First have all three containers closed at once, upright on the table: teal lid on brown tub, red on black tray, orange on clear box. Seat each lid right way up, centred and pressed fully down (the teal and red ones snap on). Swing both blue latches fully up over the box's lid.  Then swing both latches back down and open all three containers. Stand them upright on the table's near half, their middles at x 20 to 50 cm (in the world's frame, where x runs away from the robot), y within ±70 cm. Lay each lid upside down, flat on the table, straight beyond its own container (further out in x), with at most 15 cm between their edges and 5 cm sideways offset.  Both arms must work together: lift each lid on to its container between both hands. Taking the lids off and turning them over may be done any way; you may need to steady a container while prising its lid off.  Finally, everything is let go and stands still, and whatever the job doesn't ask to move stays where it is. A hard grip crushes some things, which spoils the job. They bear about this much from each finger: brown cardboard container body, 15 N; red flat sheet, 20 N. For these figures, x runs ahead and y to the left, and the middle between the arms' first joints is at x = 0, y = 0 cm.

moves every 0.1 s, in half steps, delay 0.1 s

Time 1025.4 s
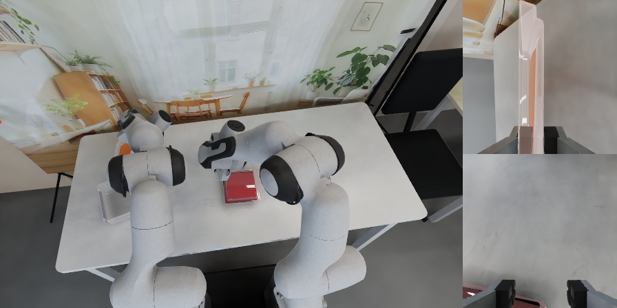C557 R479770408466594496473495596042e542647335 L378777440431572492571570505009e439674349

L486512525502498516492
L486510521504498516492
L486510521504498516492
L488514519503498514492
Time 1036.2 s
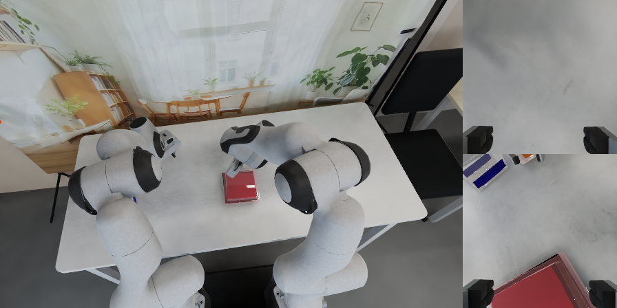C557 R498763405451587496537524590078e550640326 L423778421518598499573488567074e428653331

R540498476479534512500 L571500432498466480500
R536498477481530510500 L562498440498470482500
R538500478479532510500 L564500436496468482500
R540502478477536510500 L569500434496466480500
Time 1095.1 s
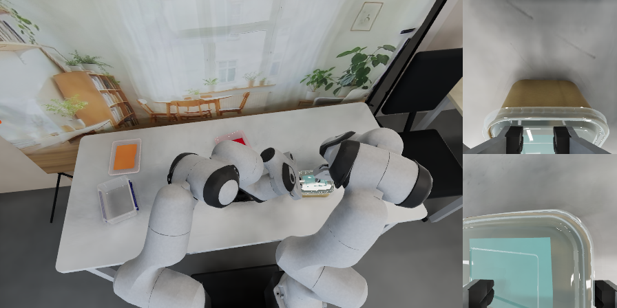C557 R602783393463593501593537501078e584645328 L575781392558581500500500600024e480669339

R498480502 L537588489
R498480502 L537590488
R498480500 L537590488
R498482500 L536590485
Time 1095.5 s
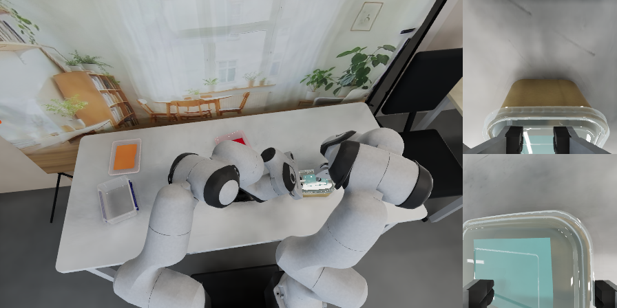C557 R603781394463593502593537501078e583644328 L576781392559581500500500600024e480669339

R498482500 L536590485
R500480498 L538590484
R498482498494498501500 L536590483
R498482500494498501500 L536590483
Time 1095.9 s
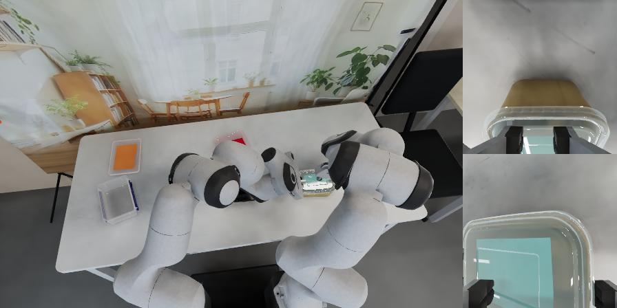C557 R604780394463593502593537501078e583644327 L576781392559581500500500600024e480669339

R496486500494498501500 L534590483
R496486500494498501500 L534590483
R496488500494498501500 L532590483
R496488500494498501500 L532590483
R496488500494498501500 L532590483
R496488500494498501500 L532590483
R498484500494498516500 L532586485
R500480502493496529500 L530580485
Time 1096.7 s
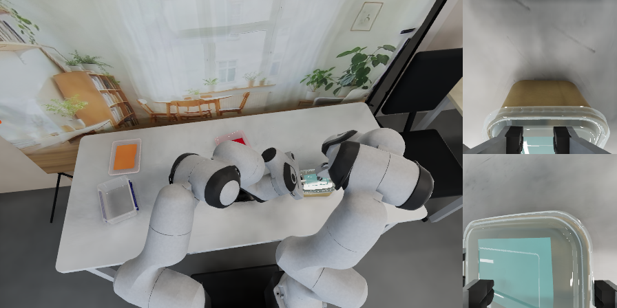C557 R604780394463593502593537501078e583644327 L577781392559581500500500600024e480669339

R502478504496498540500 L527576487
R503482506498498546500 L525574486
R505490509499498550500 L525570488
R507496511501498550500 L523566488
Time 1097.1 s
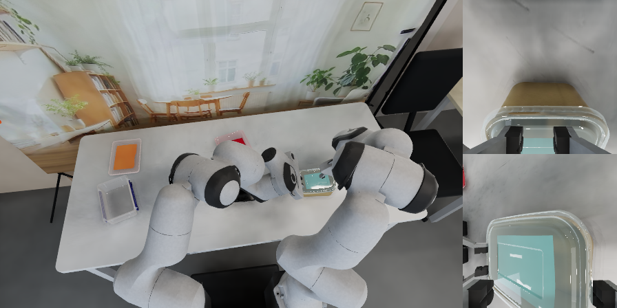C557 R604775393448586499586552500078e585644326 L576781393559581501500499600024e480669339

R509502513501498552500 L523560488
R509504515501500552500 L521556490
R509504515501500554500 L519552490
R509504515501500554500 L517548492
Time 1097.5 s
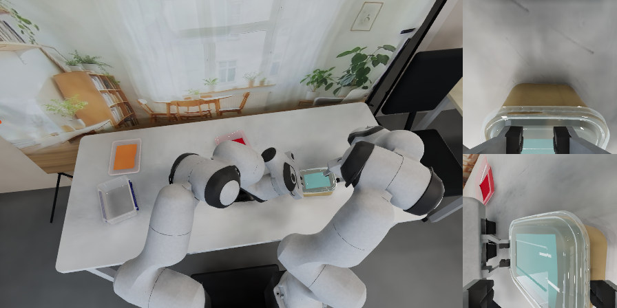C557 R605772393432574499574568500078e591647327 L576781393559581501500499600024e480669339

R509504513501498554500 L517544492
R507504513503498555500 L515540493
R505504513503498553500 L513536493
R501504514503500551500 L513532493
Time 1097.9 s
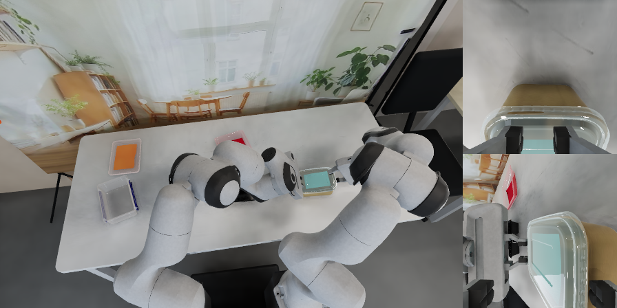C557 R606770393415553499553585499078e600654329 L576781393559581501500499600024e480669339

R497506514502500546500 L511528495
R493506513502500542500 L511524495
R493510511501498530500 L513524495
R491516511502498522500 L513524495
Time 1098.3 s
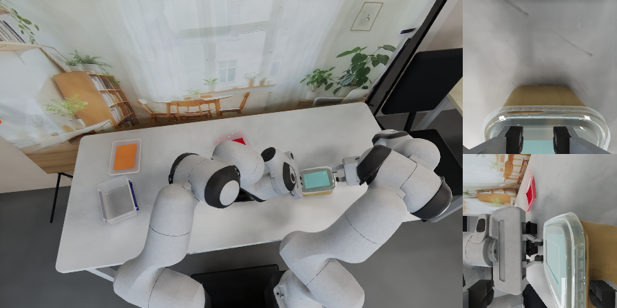C557 R607767393407536499536593499078e606660331 L576781393558581500500500600024e480669339

R491518509501498514500 L515524495
R489520509501500510500 L515524495
R489520507501500510500 L515524495
R489520507501500510500 L515524495
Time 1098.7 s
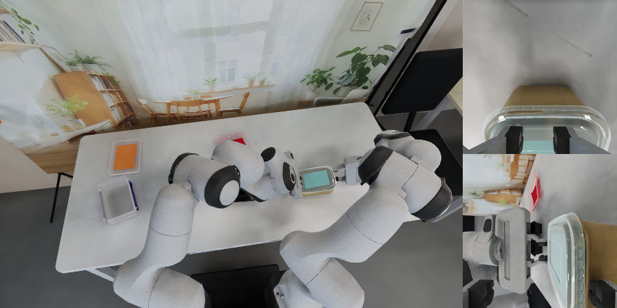C557 R607767394406533499533594500078e607662331 L576781393558581500500500600024e480669339

R489522507501500508500 L515524495
R489522507501500508500 L515524495
R493526505501500506500 L516524496
R498530504 L519524494
R500536502502500502500 L523524494
R504540500 L525524494
R506546501500500496500 L527524495
R508550499501500492500 L529524495
R508554499501500486500 L531524495
R506556497500498484500 L531524495
R507554495500498480500 L531526495
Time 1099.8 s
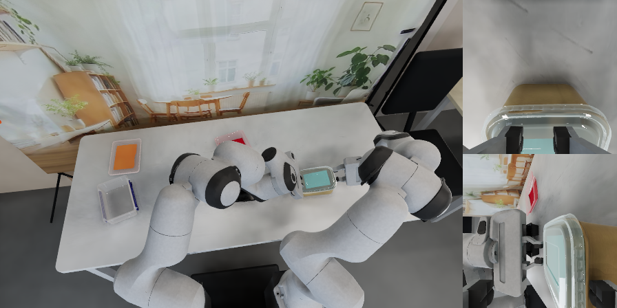C557 R608768394406535500535594500078e607662331 L576781393558581501500499600024e481669339

R505552492500496478500 L530526497
R505550490500496476500 L530526497
R505546488500496476500 L528526499
R501540486499498466500 L526526500
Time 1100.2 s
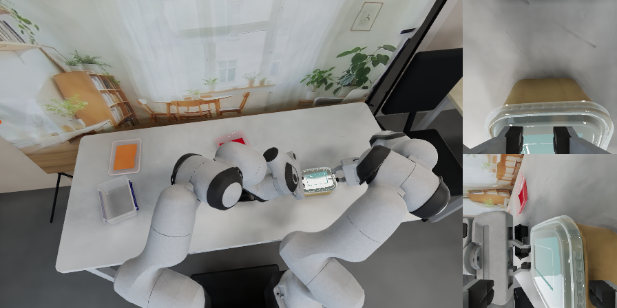C557 R609773395409542500542591500078e607662332 L578781392558581500501499600024e482669338

R500536484498498456500 L524526502
R498530482499496446500 L522528502
R500524482500496442500 L520528504
R502518480500498440500 L518528504
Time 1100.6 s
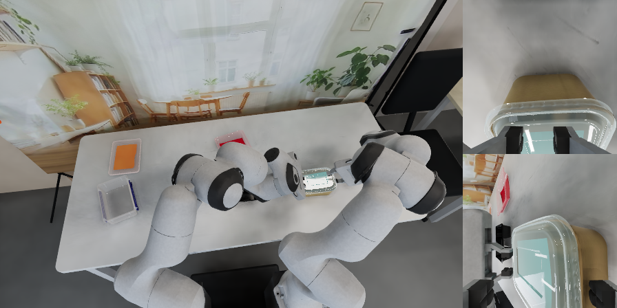C557 R607778396419559500559581501078e601658333 L579781392558581500501499600024e483669338

R504518480498500442500 L516526504
R504518478498502442500 L516526504
R506520478498502442500 L514526503
R508520479498502442500 L514526503
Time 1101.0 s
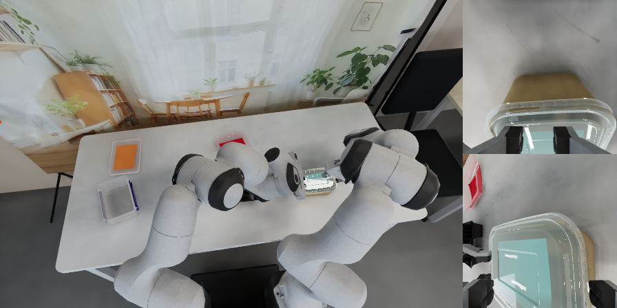C557 R606781396438578500578562502078e592651332 L579781392558581500501499600024e483670338

R508520481496502441500 L514526501
R510514483496502457500 L514526501
R513508485497502472500 L512526501
R515502485497502486500 L512526501
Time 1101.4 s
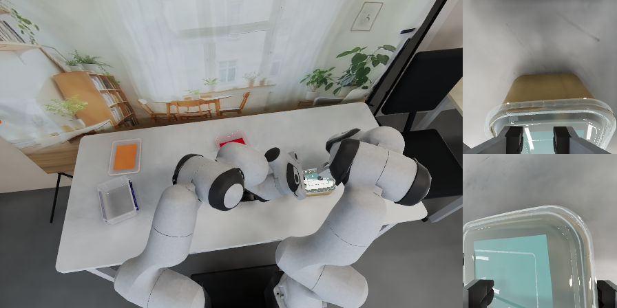C557 R605783395458591500591542502078e585647331 L580781392558581500501499600024e483670338

R515502487499502492500 L512526501
R515502489499502492500 L512526501
R515504491499502492500 L512526501
R515504493499502494500 L512526501
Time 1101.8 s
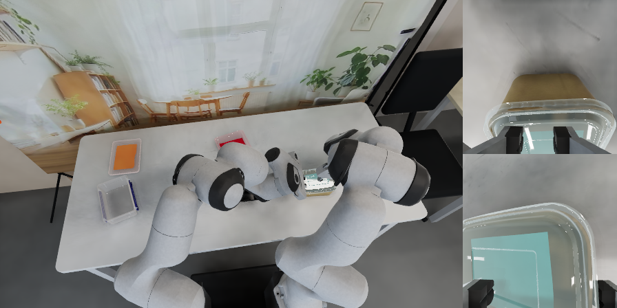C557 R605783394460592500592540502078e584646330 L580781392558581500501499600024e483670338

R510502497 L512526501
R508502501 L512526501
R504500502 L512526501
L512526501
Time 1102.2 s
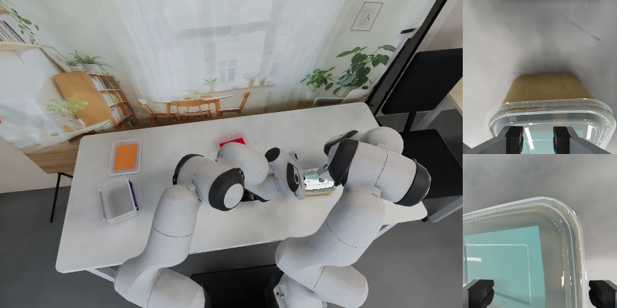C557 R607784393462593500593538501078e584646330 L580781392558581500501499600024e483670338

L512526501
L512526501
L512526501
L512526501
R503496506499496506500 L512530501
R505492513499492512500 L514532499
R506486517498490518500 L514534499
R508484521500486522500 L514538497
R508486517500488524500 L516540498
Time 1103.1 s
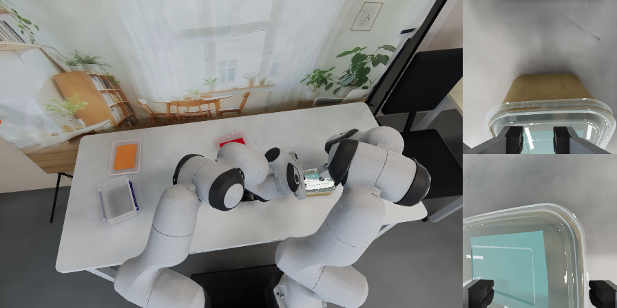C557 R606782394461592498592539502078e584646330 L580781392558581500501499600024e483670338

R507492513500490524500 L516544496
R503498508500492524500 L516546496
R499500506500494524500 L515550493
R495498508502494526500 L515552493
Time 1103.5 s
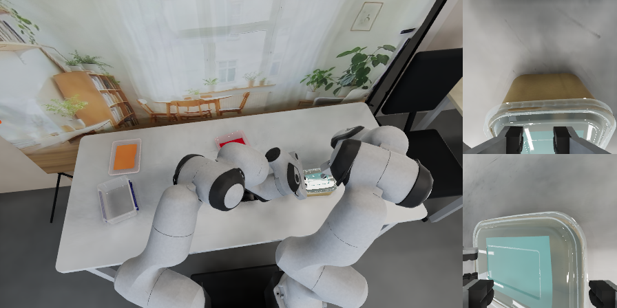C557 R607779395453588496588547504078e585647330 L580781392559581500501499600024e483670338

R493496507502496526500 L517556492
R493494509503496528500 L517554492
R493490509503498530500 L517554494
R493488511503498534500 L515554493
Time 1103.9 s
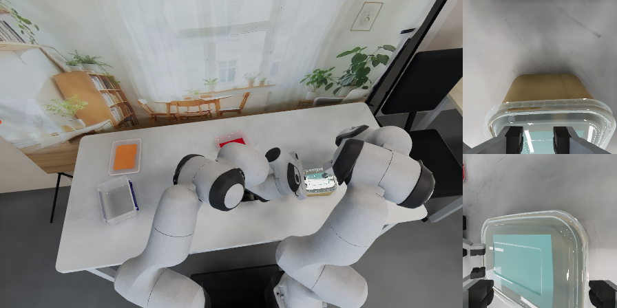C557 R607778395447585494585553504078e587648330 L580781392559581500501499600024e483670338

R491484513505500535500 L515554493
R493482515504500541500 L515556493
R493480515504500547500 L515556493
R493476515503498553500 L515556491
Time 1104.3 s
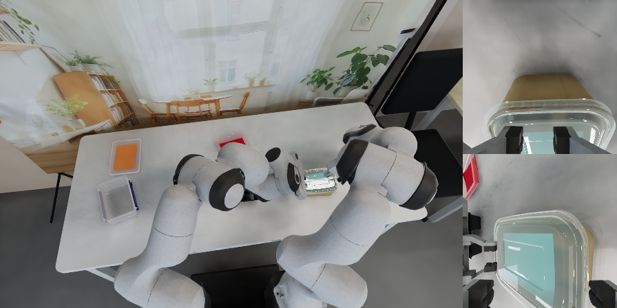C557 R608775394438578493578562503078e590649330 L580781392559581500501499600024e483670338

R492476517505498557500 L515556491
R492476519504500559500 L515556491
R492476521504500559500 L515556491
R488482521506500547500 L515556491
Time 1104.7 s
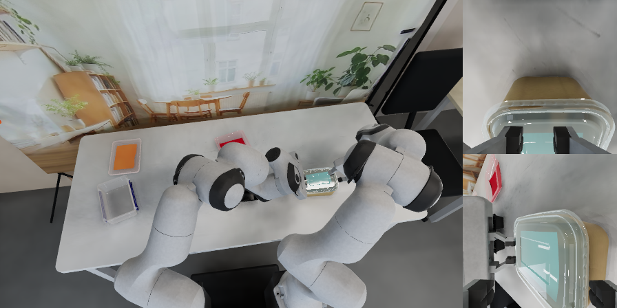C557 R609772394424564492564577501078e596653332 L580781392559581500501499600024e483670338

R488482521508500547500 L515556491
R486478521507500549500 L515556491
R484478521508500545500 L515556491
R482476520507500549500 L515556491
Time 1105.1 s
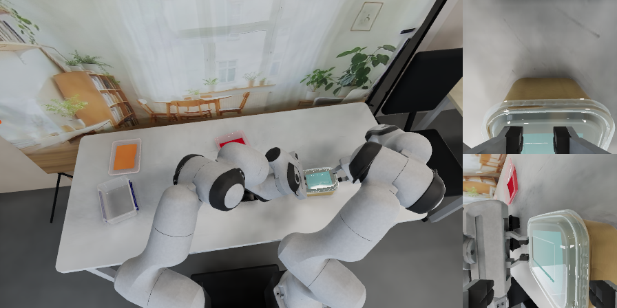C557 R610770394414551492551586499078e601658333 L580781392559581500501499600024e483670338

R478474520507500551500 L515556489
R478478520508500545500 L515556489
R480484520509500535500 L517556490
R478488520509500527500 L517556490
